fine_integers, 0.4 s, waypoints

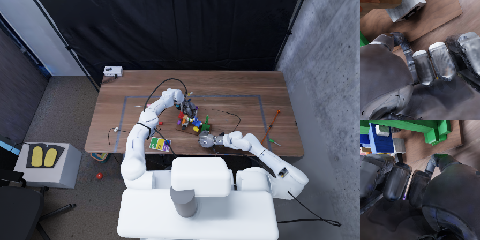R 403 -94 38, 71 1 -71, -4 -100 -6, 0, tips -41 -165 229, -43 -168 233, -25 -147 137, -3 -149 133, 15 -155 126. L 544 -24 24, -67 0 -74, 73 -16 -66, 0, tips -60 166 218, -65 171 223, -35 153 129, -16 156 127, 5 164 120. Camera -160 41 1321, 48 2 -88, -1 -100 -2
40349,-9374,3801,-28668,851,-11838,0,-4055,-16497,22897,-4275,-16778,23301,-2460,-14659,13663,-317,-14859,13336,1501,-15462,12594,54370,-2398,2421,-19512,-16638,7475,0,-5960,16589,21773,-6524,17084,22280,-3453,15287,12858,-1574,15577,12667,518,16395,11965

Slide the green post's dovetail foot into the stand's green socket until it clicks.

41597,-9274,2714,-28646,950,-11746,0,-4053,-16498,22896,-4272,-16769,23297,-2460,-14660,13662,-317,-14859,13336,1501,-15463,12594,54036,-2301,2164,-19477,-16551,7480,0,-5967,16590,21771,-6521,17078,22278,-3453,15288,12858,-1567,15563,12687,518,16395,11965
